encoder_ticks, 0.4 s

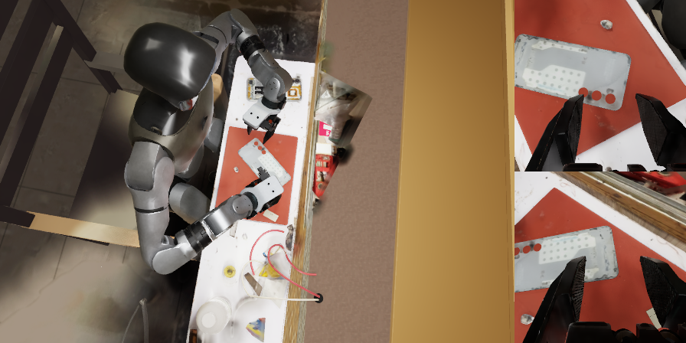R joints -29 -53 42 -28 63 41 -7, 235 -28 56, 40 64 -66, 77 -62 -14, 46. L joints -8 61 -20 -33 1 14 -73, 144 94 55, -12 -58 -81, -95 31 -8, 45. Camera 268 -267 1024, -9 26 -96, 94 33 0
1723,1448,2527,1726,2767,2512,1972,46,1961,2743,1819,1673,2061,2211,1219,45

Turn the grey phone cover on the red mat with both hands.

1658,1494,2559,1791,2747,2541,2004,45,1920,2722,1777,1777,2053,2072,1204,45
